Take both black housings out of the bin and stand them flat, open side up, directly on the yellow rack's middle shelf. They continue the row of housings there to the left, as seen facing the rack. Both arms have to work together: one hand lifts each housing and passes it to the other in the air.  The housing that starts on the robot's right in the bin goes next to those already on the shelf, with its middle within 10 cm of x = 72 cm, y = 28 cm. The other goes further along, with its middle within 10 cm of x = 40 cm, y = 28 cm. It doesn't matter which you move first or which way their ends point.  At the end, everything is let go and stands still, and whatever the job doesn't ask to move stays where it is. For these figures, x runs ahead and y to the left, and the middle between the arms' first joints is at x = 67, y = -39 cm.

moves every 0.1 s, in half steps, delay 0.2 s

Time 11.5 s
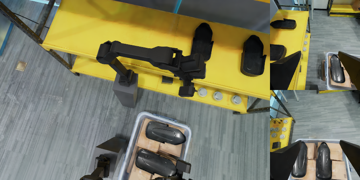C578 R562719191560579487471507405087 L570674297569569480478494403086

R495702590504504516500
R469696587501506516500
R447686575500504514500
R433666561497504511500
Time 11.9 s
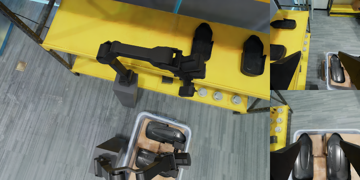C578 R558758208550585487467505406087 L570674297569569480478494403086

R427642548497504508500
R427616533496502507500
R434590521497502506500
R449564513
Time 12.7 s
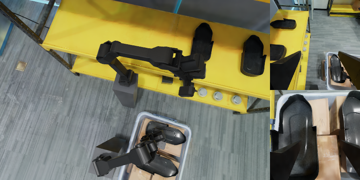C578 R538791218544588482465499406087 L570674297569569480478494403086

hold
hold
R503510500500498500460
R501520501500498503460
R503524503500498500468
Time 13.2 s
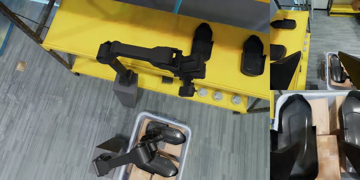C578 R538792218544588483465499406062 L570674297569569480478494403086

R504522504500498500489
R504520504500498500509
R507514504
R501516501
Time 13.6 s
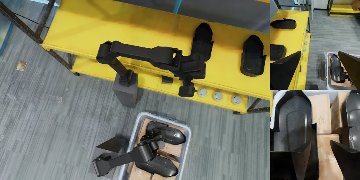C578 R538796218544588483466499406040 L570674297569569480478494403086

R503514503500498500500
R501512501
R503510503
R501508501
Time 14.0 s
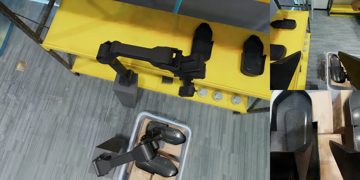C578 R538799218544588483466499406039 L570674297569569480478494403086

R501510501
R500510500
R501508501
R503508500
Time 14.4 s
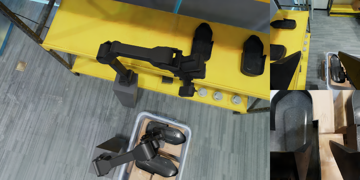C578 R538801218544588483467499406039 L570674297569569480478494403086

R503510500
R500510500
R501508501
R501508501
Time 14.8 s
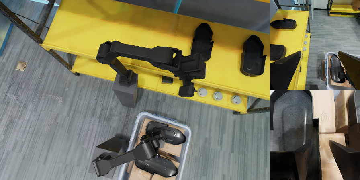C578 R538802218544588483466499406039 L570674297569569480478494403086

R504508502
R501508501
R501504501
hold
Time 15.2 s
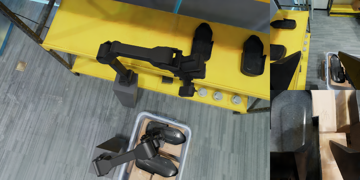C578 R538804218544588483467499406039 L570674297569569480478494403086

hold
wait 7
R500500500500498500461
R501500499500498500461
R499500499500500500475
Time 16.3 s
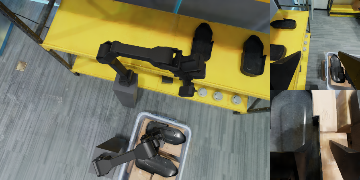C578 R538804219544588483467499406025 L570674297569569480478494403086

hold
hold
hold
hold
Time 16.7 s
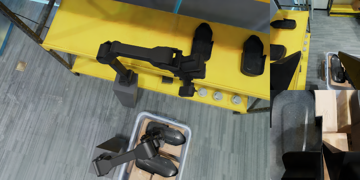C578 R538804218544588484467499405001 L570674297569569480478494403086

R500480500
R501460499
R504428502
R504408502
R506396503500496497500
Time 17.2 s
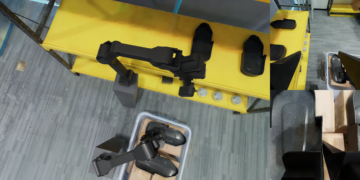C578 R538797218543589483467498405001 L570674297569569480478494403086

R511392503502494496500
R514390503500492494500
R517390503500492494500
R522390506499490493500
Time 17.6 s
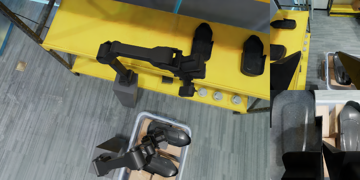C578 R541776219546588485470499405001 L570674297569569480478494403086

R524392505499488490500
R528392506499486490500
R531392506499484490500
R531392506500484489500
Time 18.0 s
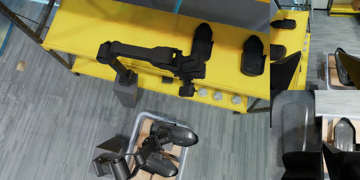C578 R546753220552585489479500402001 L570674297569569480478494403086

R530392505500484489500
R530392508500486489500
R530394508499486490500
R525412506499488490500
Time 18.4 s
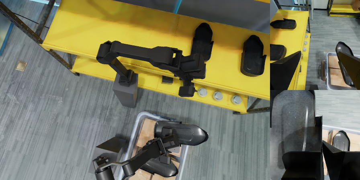C578 R552735220558581494489501401001 L570674297569569480478494403086

R518432505499490493500
R510464504499494496500
R504486502
hold
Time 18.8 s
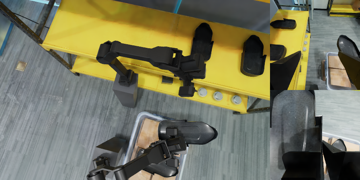C578 R556722221562579497496500400001 L570674297569569480478494403086

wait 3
L502504496500500503500
L508512479497498511500
L512526458494498525500
L511542439493496537500
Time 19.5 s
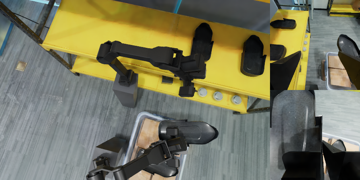C578 R556722221562579497496500400001 L570676294566573479478492403086

L510554424495492544500
L506564414497490547500
L498568408502488548500
L490572408509486547500
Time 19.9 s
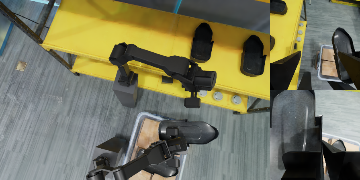C578 R556721221562579497496500400001 L571684281546587480486484402086

L480574412514486544500
L474570423516486537500
L473560437516488529500
L476548454515490522500
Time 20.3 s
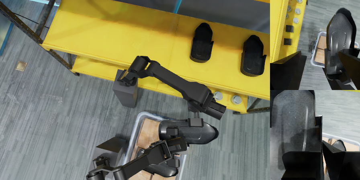C578 R556721221562578497496500400001 L567697263519598491500491400086

L485528473510494513500
L495512491504498504500
hold
hold
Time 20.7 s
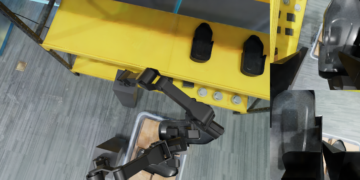C578 R556721221562578497496500400001 L564703256509600499505499400086

hold
hold
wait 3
L504512499500500500462
L507520499500500500462
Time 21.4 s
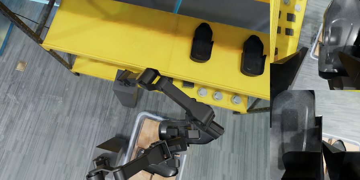C578 R556721221562578497496500400001 L564704256510600499505499400079

L509526497500502500476
L507526499
L507522499500500500508
L507520499
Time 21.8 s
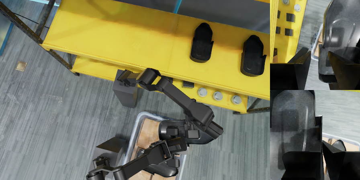C578 R556721221562579497496500400001 L565708256510600499504499400049

L507518499
L506516500
L504516499
L504514499500502497500
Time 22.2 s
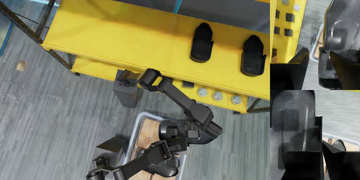C578 R556721221562579497496500400001 L566711256510600499505499400047

L504512499
L504510499
L504508499
L501506499
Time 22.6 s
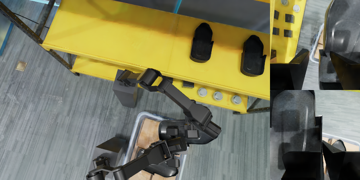C578 R556721221562579497496500400001 L567714256511599499504499400047

L501506499
L501508499
L502510496
L502510496
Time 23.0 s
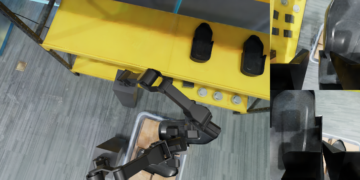C578 R556721221562579497496500400001 L567715256511599499504499400047

L502510496
L502510496
L502510496
L502510496
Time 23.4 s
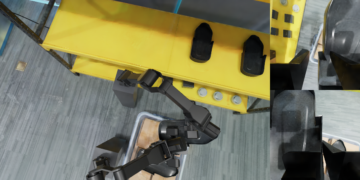C578 R556721221562579497496500400001 L568717255511599499503499400047

L502508496
L501504499500500500460
L501500499500500500460
L500500500499500501468
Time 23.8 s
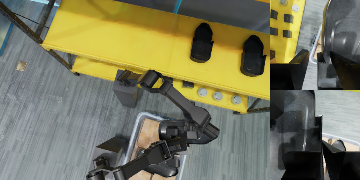C578 R556721221562578497496500400001 L568718254511599499503499400033

L500500500500500500487
L501502499500500500489
L501502499500500500489
L501500499500500500489
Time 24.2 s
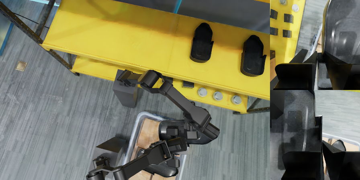C578 R556721221562578497496500400001 L568718254511599499503499400012

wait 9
R500500500503500500539
R500500500503500500539
R500498500500502500531
R499504499499502501510
R490496496
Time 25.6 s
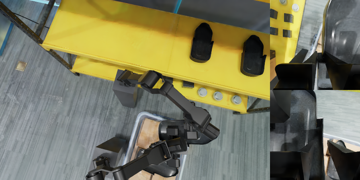C578 R556721221562578498496501400043 L568719254510599500503499400012

R479490495
R472488494
R479492495
R464472488
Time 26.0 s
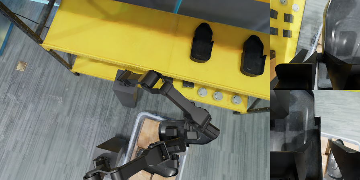C578 R553719221562578498496501400040 L568719254510599499503499400012

R444454479
R454434463
R477424456
R493432460
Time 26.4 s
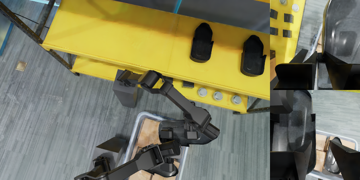C578 R545709215562578497494501400040 L568718254510599499503499400012

R497448470
R499474484
R499490496
hold
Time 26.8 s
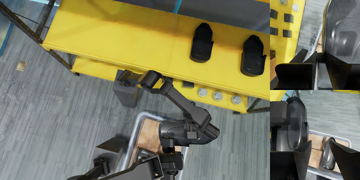C578 R545700210562578498495501400040 L568718254510599499503499400012

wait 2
L503500503
L510500513500498500490
L521502527501494501490
L531504545501492501490
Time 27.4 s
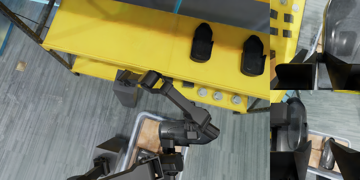C578 R545700210562578498495501400040 L569718256510599500505499400012

L541504558501490501490
L546506575503488503490
L553508591503486503490
L554508606503486503490
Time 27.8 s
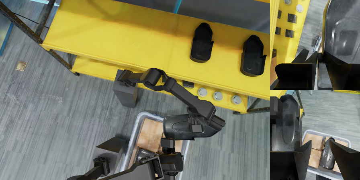C578 R545700210562578498495501400040 L576719266509600501511500401012

L555508622501484504490
L552510636501482504490
L546510653501478504490
L534510666501478504490
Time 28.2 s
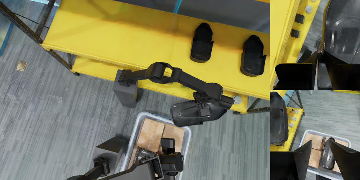C578 R545700210562578498495501400040 L587721289507600503523502403012

L522510677501478504490
L508512688501476504490
L492514695500474506490
L471514702500474506490
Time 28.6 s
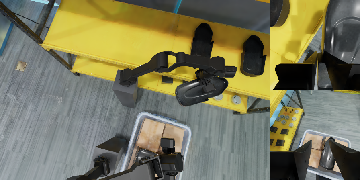C578 R545700210562578498495501400040 L592723324503600505538503408012

L452514702498474504490
L432516705497472506490
L411518700497472506490
L390516692497474506490
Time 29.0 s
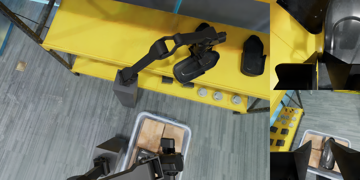C578 R545700210562578498495501400040 L581726369498600503557503418012

L371518683497472503490
L354516669496472501490
L338518651494472503490
L325518635494474503490
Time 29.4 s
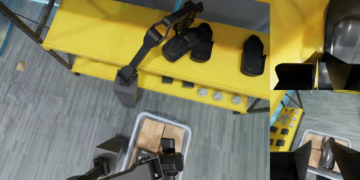C578 R545700210562578498495501400040 L555729404497600500572502431012

L316516617496474501490
L309516598496474501490
L304516578496474501490
L303516557494476500490
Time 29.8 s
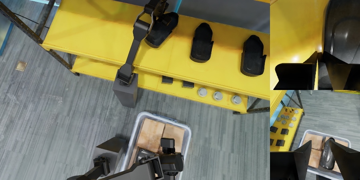C578 R545700210562578498495501400040 L519732426497600496584501446012

L308518539496476498490
L316516521496478498490
L326516508499480499490
L336512496499480499490
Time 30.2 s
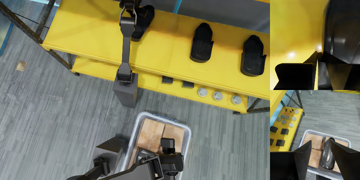C578 R545700210562578498495501400040 L486735432498600493591498459012

L350512485497482497490
L363512478497484497490
L380510476499486499490
L397508473499488499490
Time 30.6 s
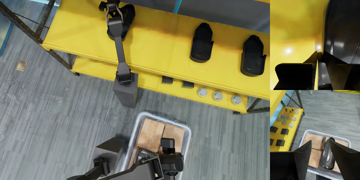C578 R545700210562578498495501400040 L453737429502600492596496472012

L417508474499490499490
L436508476499492499490
L454506480499494499490
L473504489
